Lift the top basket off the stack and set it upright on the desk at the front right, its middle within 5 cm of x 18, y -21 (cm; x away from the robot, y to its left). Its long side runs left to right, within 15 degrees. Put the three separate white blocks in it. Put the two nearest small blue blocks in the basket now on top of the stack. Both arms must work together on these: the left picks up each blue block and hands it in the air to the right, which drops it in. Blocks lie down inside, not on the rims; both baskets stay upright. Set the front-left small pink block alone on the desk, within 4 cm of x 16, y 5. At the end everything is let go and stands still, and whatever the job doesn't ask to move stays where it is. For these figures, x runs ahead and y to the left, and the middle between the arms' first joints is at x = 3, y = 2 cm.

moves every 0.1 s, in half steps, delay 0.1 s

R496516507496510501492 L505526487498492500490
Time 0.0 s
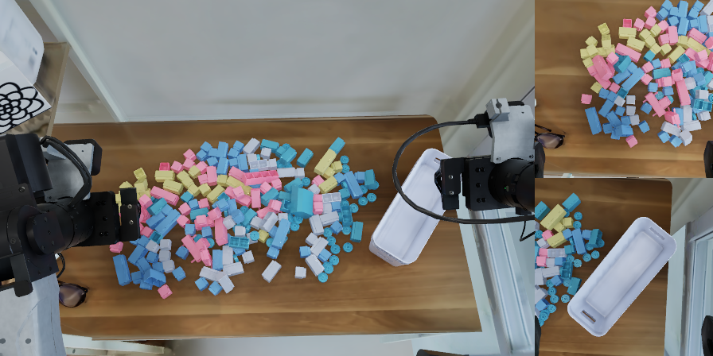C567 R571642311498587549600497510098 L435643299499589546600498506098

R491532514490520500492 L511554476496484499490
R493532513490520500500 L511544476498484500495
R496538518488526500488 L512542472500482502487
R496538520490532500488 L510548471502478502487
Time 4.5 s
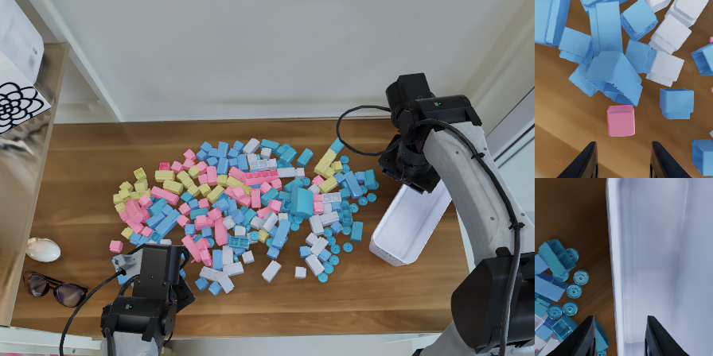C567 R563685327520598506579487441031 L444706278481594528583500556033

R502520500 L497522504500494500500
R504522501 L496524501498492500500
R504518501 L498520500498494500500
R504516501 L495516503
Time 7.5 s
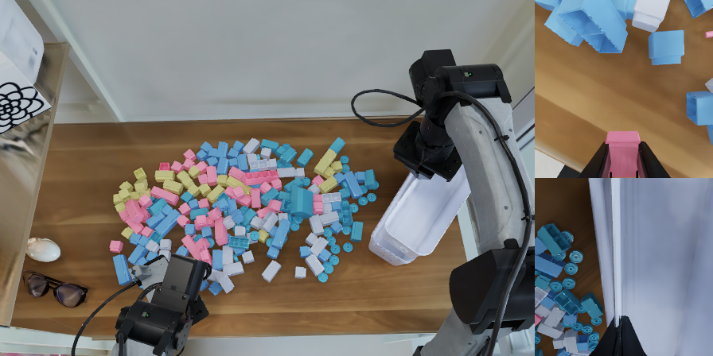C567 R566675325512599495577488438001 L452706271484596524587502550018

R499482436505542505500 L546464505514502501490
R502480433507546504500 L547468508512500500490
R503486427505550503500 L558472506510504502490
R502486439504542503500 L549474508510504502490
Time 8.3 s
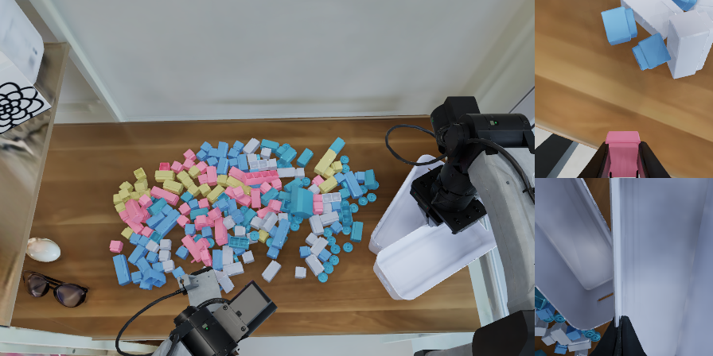C567 R569677302506599487547486413001 L470705266485595526593504537018

R504496429504550503500 L577480522513506495490
R502496439502542502500 L567480522511506496490
R503506447504540501500 L568484518511506496490
R501526445502540500500 L576488518511510496490
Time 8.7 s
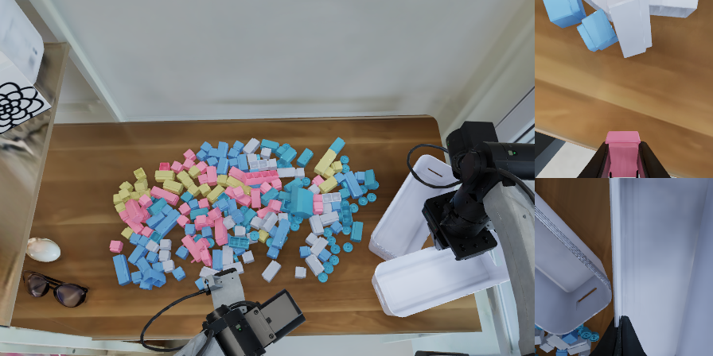C567 R570678292503599486529486406001 L479706266486595527594504533018

R500550451502538502500 L582492517511510496490
R497560465504532501500 L574494517511510496490
R495562474502524500500 L566494518511508496490
R494536480500518502500 L547488518511506498490
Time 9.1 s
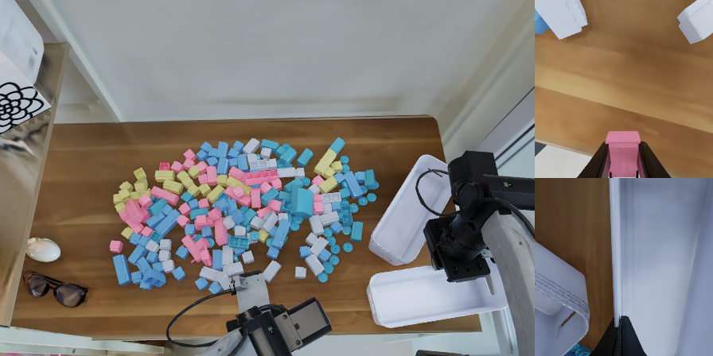C567 R571688286501599486515486402001 L489709266489595528596503527018

R495528487502514502500 L537492518511504498490
R495528495504512501500 L533496519511502496490
R495530495502510500500 L531500517509502496490
R495524495502508500500 L525500515509502498490
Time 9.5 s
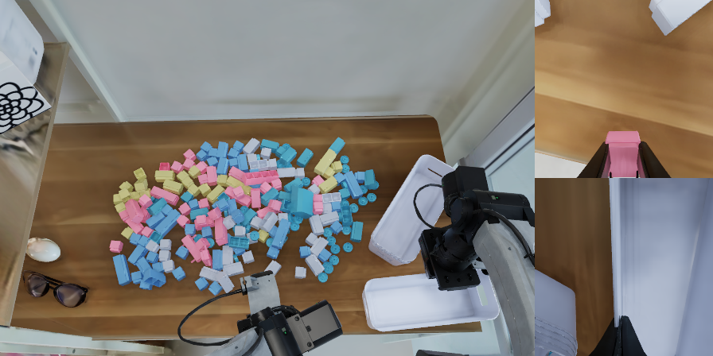C567 R571696284500599485511485402001 L493711266490595529597502526018

R495518497502508500500 L521498515508502500490
R495514495502508500500 L518498512508502502490
R495512497500508500500 L518496512508502502490
R495510497500508500500 L518496512508502500490
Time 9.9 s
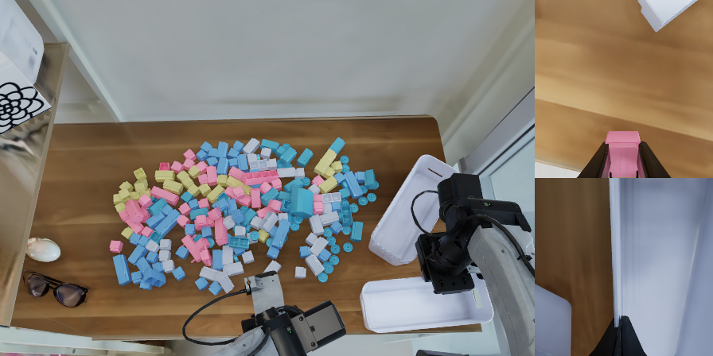C567 R571701284500599486510486402001 L495713266490595529597502526018

R496510499500508500500 L520496514508502500490
R496512497500506502500 L518500512506502499490
R496510497500506502500 L516500510
R495504497500506502520 L515500507504502501517
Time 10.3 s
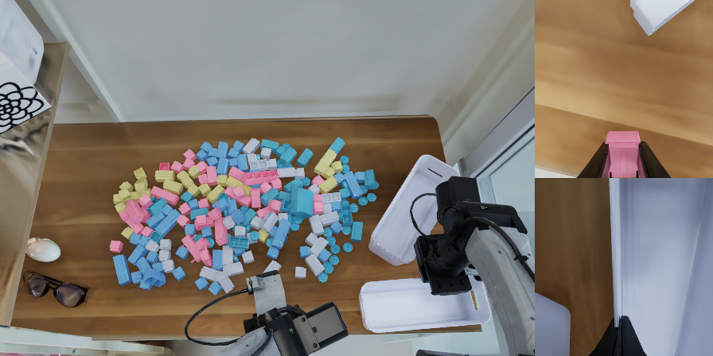C567 R571703284500599486509486401001 L496713267491594532597501525018

R495504495500506502520 L513500507502502500517
R495500497498506502512 L511498504502502500511
R496496499 L513494507
R496496501 L511492506
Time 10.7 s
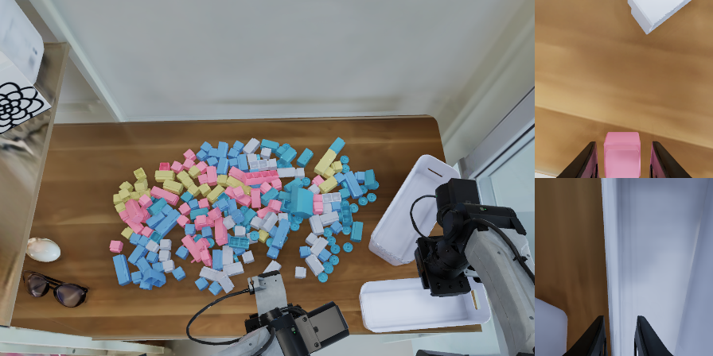C567 R571704283500599486508486401020 L496714267490595531597502526033

R496496501 L511492506
R497496504 L513492507
R497496504 L511492508
R497496504 L507494508
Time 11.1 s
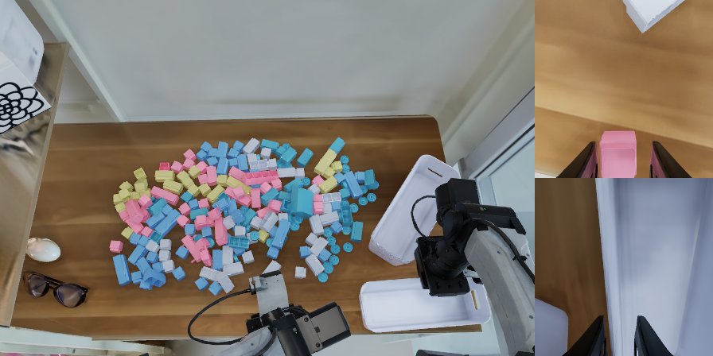C567 R571704283499599486506486401020 L497714267490594531597501525033

R499496504 L503494505
R501496504 L501496504
R502496502
R500496502
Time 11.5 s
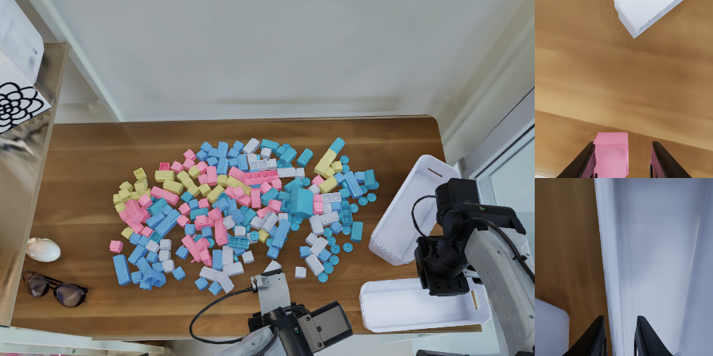C567 R571704283499599486505486401020 L498713268491594533597501525033

hold
hold
hold
hold
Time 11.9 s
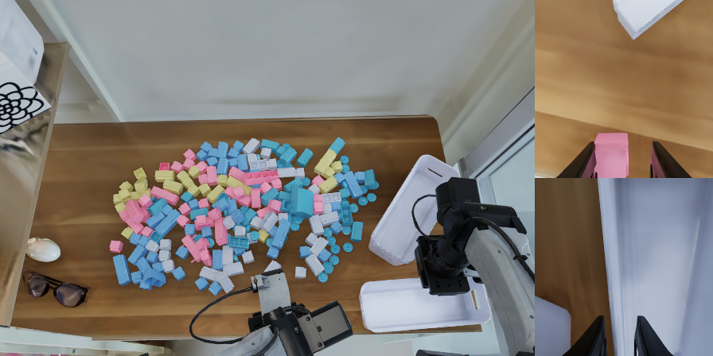C567 R571703283499599486505486401020 L498713268491594533597501525033

hold
R500478502502498500500 L500494500
R498456502502496500500 L498490500
R491448506504486501500 L500480500
R484452509506478501500 L498474500
R472470508506464501500 L500466502
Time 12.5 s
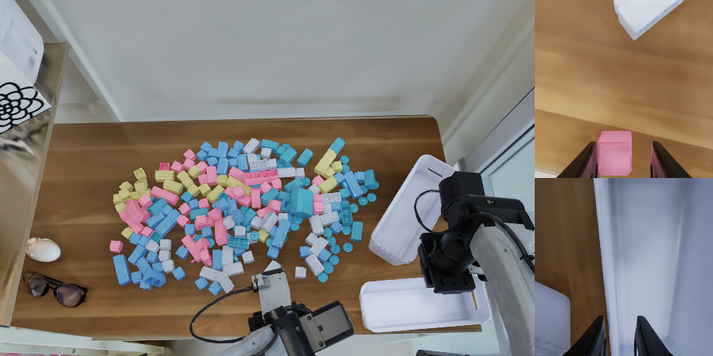C567 R570697283499599484507484401020 L497712268490594532597502525033

R466486507505454503500 L500462502501502496500
R462494504505450503500 L495462505501504496500
R460496504505448503500 L491466506501504496500
R460496504505446505500 L484466509499508496500
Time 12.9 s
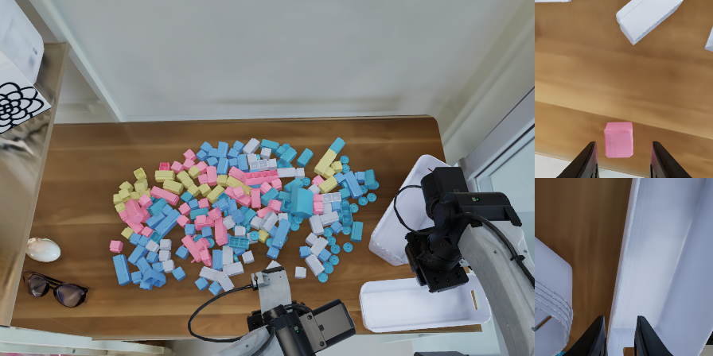C567 R565695284501599485528486405020 L497707268490594533597502523033

R460496506505446505500 L477466512496508497500
R460496508507446506505 L471468510495510497500
R460496508507446506505 L472472508493512496500
R460496508505446505500 L465476509493516496500
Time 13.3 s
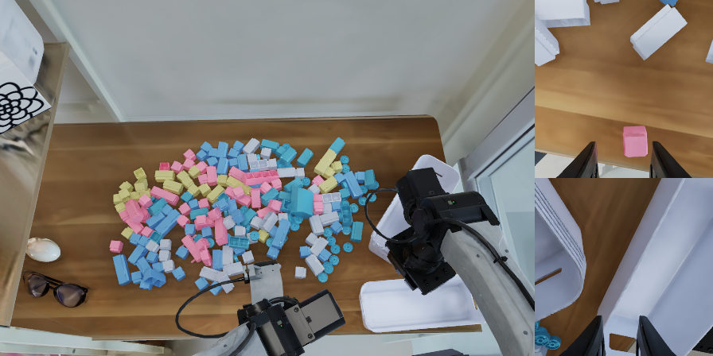C567 R558695284503599486552487416023 L493702270491594533598502519033

R459496512505444505500 L459478510490520498500
R459498512505444505500 L453482509490522500500
R457502509505444505500 L452488504487524501500
R460504508503446505500 L451490502487526501500
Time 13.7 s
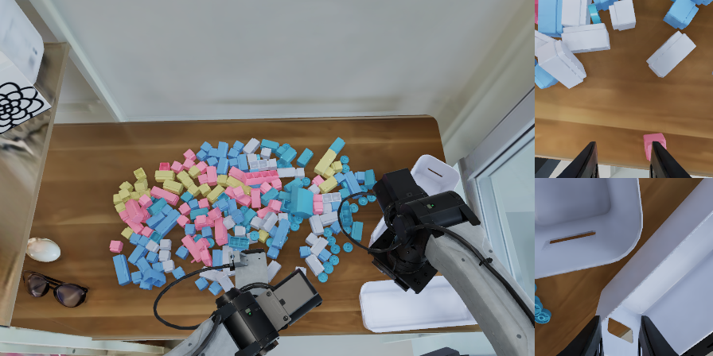C567 R552694284504599489573490433024 L487697274495595531599501513033

R459502510503446505500 L449490502485526501500
R459502510503446505505 L449490502485528501500
R457502509503444505505 L451490502486530499500
R457502509503444505500 L456488503488530498500
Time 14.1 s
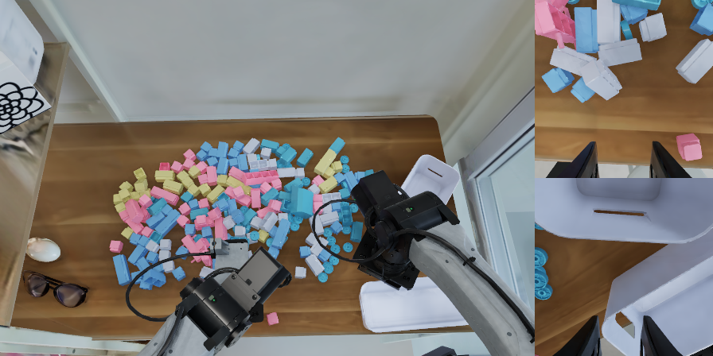C567 R546694285505599491588492454027 L478694276495596527600504504033

R455502509503444505500 L462484504488530498500
R455502509503444505500 L464482507489530496500
R456502507503444505500 L465476511491530494500
R456502507501444504500 L465476511493528494500
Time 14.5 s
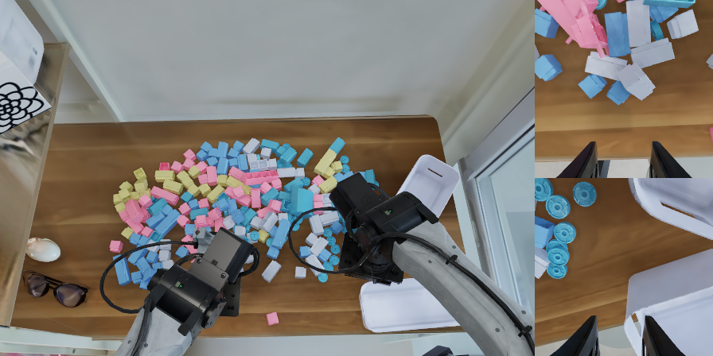C567 R540694286505600493597494479028 L469692278496598521600505493033

R456502507501444504500 L467476510493528494500
R455502509503442507500 L467476512493528492500
R455502509503442507500 L465476513493530492500
R455502509503442507500 L467480513491530494500
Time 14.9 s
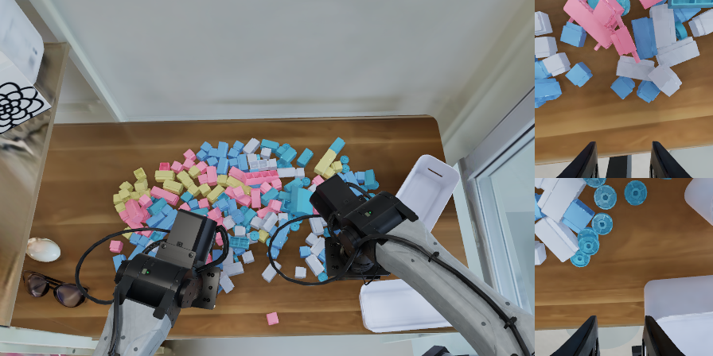C567 R533694287505600495600496505028 L461688281498598518599505484033

R455504511501442504500 L469482510491530494500
R456504513501442504500 L469482512491530492500
R456506515501442504500 L467480513493528492500
R461514512503448505500 L468480516493528492500
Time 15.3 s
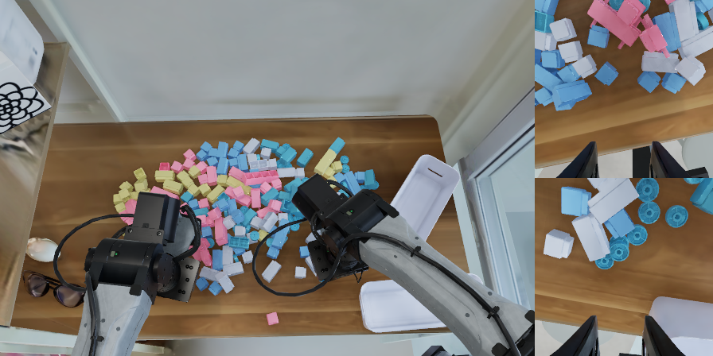C567 R527694289504600497595497531028 L453685284499599513596504473033

R465522509501456504500 L472482515495526493500
R477522503499466504500 L483488511497522493500
R485526501500478502500 L491490506498518491500
R490526498500484502500 L493492505498512491500
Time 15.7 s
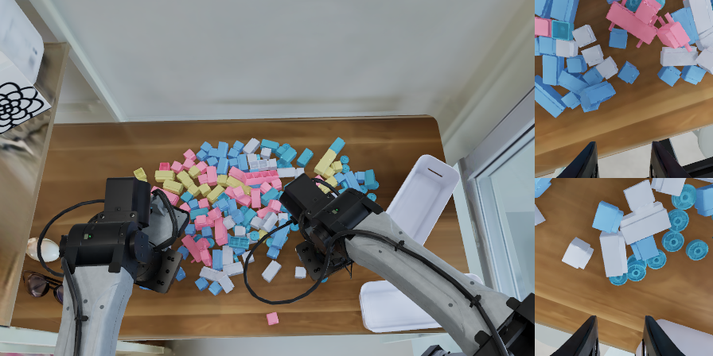C567 R523697291503600499588498548028 L447682287500599510593504463033

R495532493498488500500 L493494505498510491500
R501536486495490497500 L495494503498508491500
R503538484495492497500 L497494504498506491500
R503536486494492499500 L497494505500506492500
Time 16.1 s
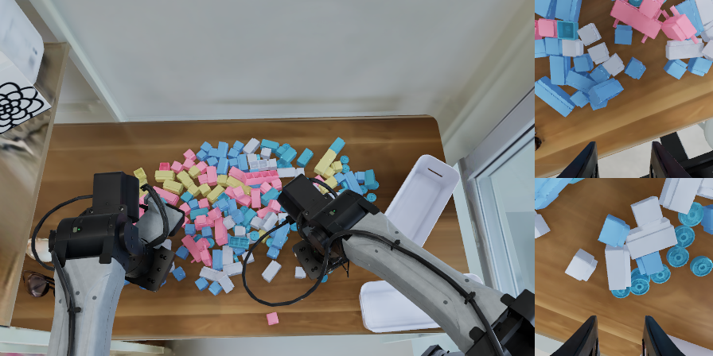C567 R522699292501600501586499551028 L445681287500600508591503458033

R503536486494492499500 L497494505500506492500
R503530486495492497500 L500496502500504492500
R503524486495494497500 L504498501500502492500
R503520486496494497500 L508498500500500492500
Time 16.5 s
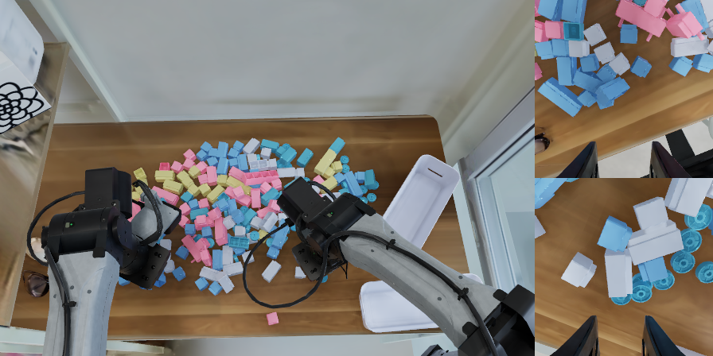C567 R522701292501600500586499552028 L443680288500600508590503456033

R503518486496494499500 L508498500500498492500
R503518486496494499500 L508498500500498492500
R502516488496494499500 L508500500500498492500
R502512490496496499500 L506500499502498492500
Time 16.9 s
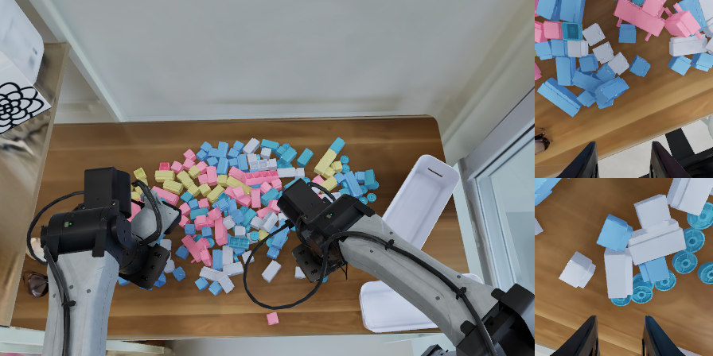C567 R522703291502600500585499552028 L443680288501600507589502455033

R499508494 L506500501
R499506496
R500504498
R500502498
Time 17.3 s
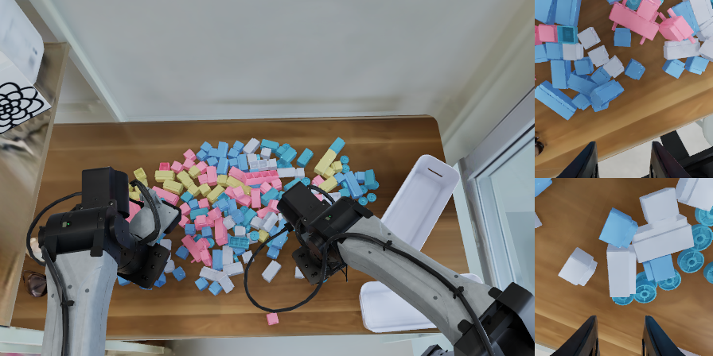C567 R522704290502600499584499554028 L444680288504600508590499456033

hold
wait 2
R500512500500498500500
R502526500
R504522499
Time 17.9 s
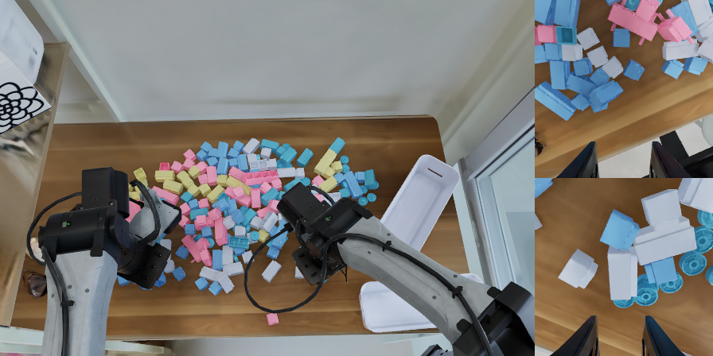C567 R522705291501600499584500554028 L444680288505600508590499456033

R505522497498496498500
R502520500
R504522499
R505520497498496498500
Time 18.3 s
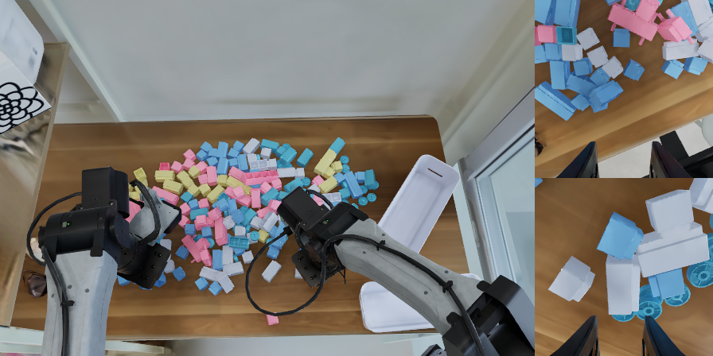C567 R522709290501600499583500555028 L444680288505600508590499456033

R504512499
R502512500
R502512502
R502516500
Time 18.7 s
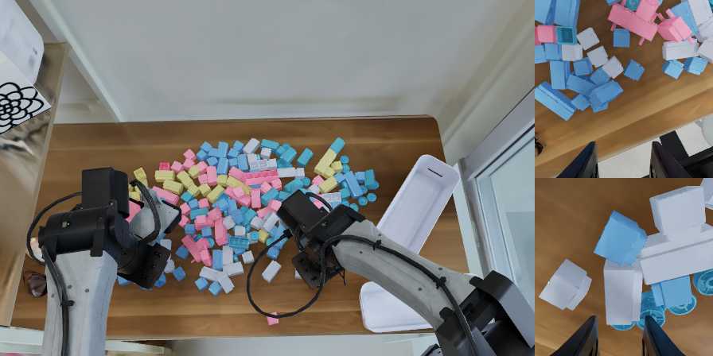C567 R522712290502600498582500557028 L444680288505600508590499456033

R504514501
R504508499
hold
R502500502502500500479
